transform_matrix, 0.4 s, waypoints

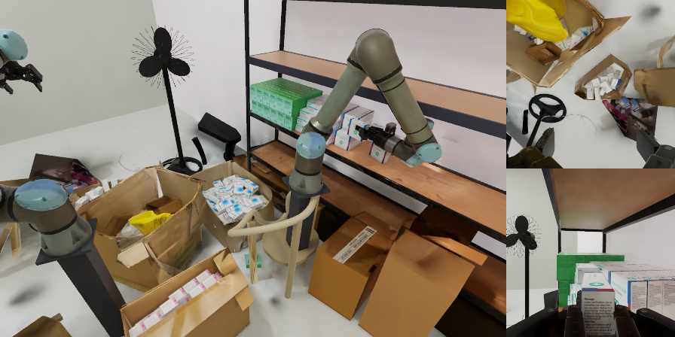R 132 -832 828, 98 18 3, 18 -98 0, 24. L 371 529 1087, 48 -2 -88, 2 100 -2, 87. Camera -802 60 1399, 77 -27 -57, -33 -94 0
right matrix: -0.034 0.178 0.983 0.132 -0.006 -0.984 0.178 -0.832 0.999 0.000 0.035 0.828; gripper: 0.024
left matrix: -0.878 0.017 0.478 0.371 0.006 1.000 -0.025 0.529 -0.478 -0.019 -0.878 1.087; gripper: 0.087

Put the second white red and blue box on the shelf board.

right matrix: -0.034 0.034 0.999 0.061 -0.001 -0.999 0.034 -0.850 0.999 0.001 0.034 0.764
